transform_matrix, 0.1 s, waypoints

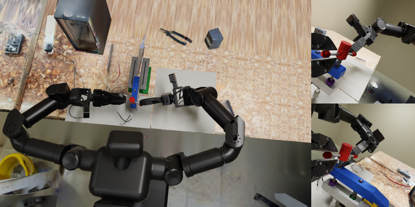R 334 -33 204, -19 95 -26, 48 -14 -87, 16. L 338 71 202, 13 -97 -19, -48 11 -87, 15. Camera -20 -146 1445, 28 3 -96, 13 -99 0
right matrix: 0.858 0.477 -0.192 0.334 0.289 -0.140 0.947 -0.033 0.425 -0.868 -0.258 0.204; gripper: 0.016
left matrix: -0.865 -0.484 0.135 0.338 -0.210 0.105 -0.972 0.071 0.456 -0.869 -0.192 0.202; gripper: 0.015

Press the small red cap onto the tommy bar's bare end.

right matrix: 0.854 0.485 -0.187 0.334 0.291 -0.149 0.945 -0.033 0.431 -0.862 -0.268 0.204; gripper: 0.000
left matrix: -0.866 -0.484 0.129 0.336 -0.208 0.111 -0.972 0.069 0.456 -0.868 -0.197 0.202; gripper: 0.000
